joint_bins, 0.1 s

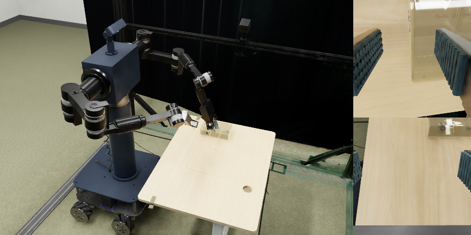R joints -7 57 -80 117 56 -53, 439 4 167, 1 67 -74, 100 -1 1, 82. L joints 4 88 -52 113 -80 -50, 577 138 71, 34 12 -93, 1 99 13, 46. Camera 914 -1472 1278, -28 78 -56, 94 34 0

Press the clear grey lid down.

128 128 128 128 128 128 255 128 128 128 128 128 128 148
